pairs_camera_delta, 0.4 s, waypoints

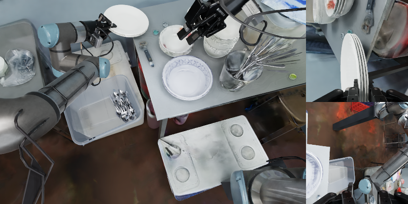R 91 -177 533, -67 49 56, -66 -6 -74, 40. L -183 -337 890, 57 -37 74, -40 66 64, 18. Camera 756, 0 -39 -92

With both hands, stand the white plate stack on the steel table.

R: position x=+0 y=+0 z=+0 rotation rx=+0.0 ry=+0.0 rz=+0.0 grip=+1 | L: position x=+102 y=-37 z=+28 rotation rx=+8.3 ry=+7.9 rz=-9.6 grip=-18
